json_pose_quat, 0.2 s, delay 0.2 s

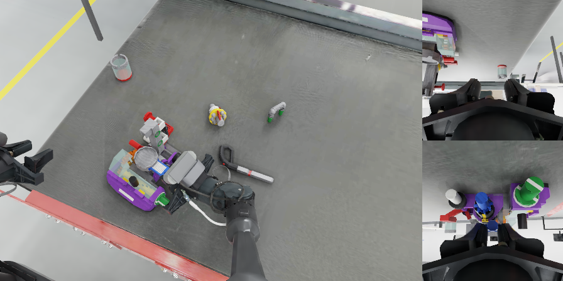R 370 -1 78, 23 84 -50, -96 27 1, 13. L 285 273 173, 81 -4 -58, 4 100 -1, 35. Camera 131 -195 760, 46 17 -87, 35 -94 0
{"right": {"position": [0.370, -0.001, 0.078], "rotation": [0.396, -0.521, 0.690, 0.308], "gripper": 0.013}, "left": {"position": [0.285, 0.273, 0.173], "rotation": [0.459, 0.016, 0.888, -0.012], "gripper": 0.035}}

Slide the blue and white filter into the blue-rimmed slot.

{"right": {"position": [0.374, 0.010, 0.079], "rotation": [0.397, -0.519, 0.691, 0.309], "gripper": 0.000}, "left": {"gripper": 0.036}}
